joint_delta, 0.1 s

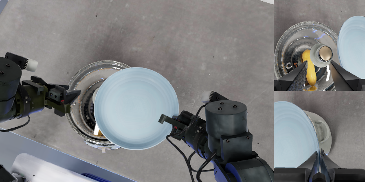R joints 30 85 90 -60 -15 39, 308 -82 247, 31 47 -82, -1 -87 -50, 3. L joints -19 67 76 -56 11 -26, 287 165 269, 54 -40 -74, -10 -90 42, 35. Camera 204 -27 806, 24 9 -97, 33 -94 0

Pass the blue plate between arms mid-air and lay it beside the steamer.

R513507507514520520497 L497550563443525479499
